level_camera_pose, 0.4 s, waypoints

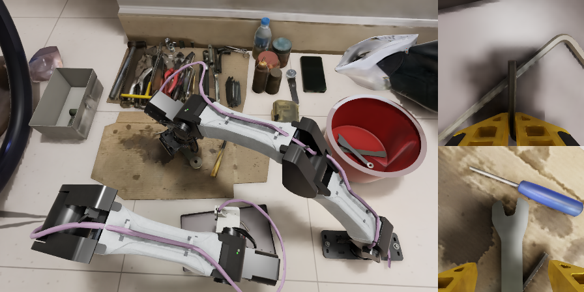R -131 659 363, -26 92 31, 78 1 63, 56. L 4 701 70, 2 96 27, 100 0 -4, 5. Camera 722, -2 89 46, 100 2 0
R467665341474592531578501563056 L501675268502596527600500496005

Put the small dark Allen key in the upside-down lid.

R467665341474591532578500563057 L501675268501596527600500496000
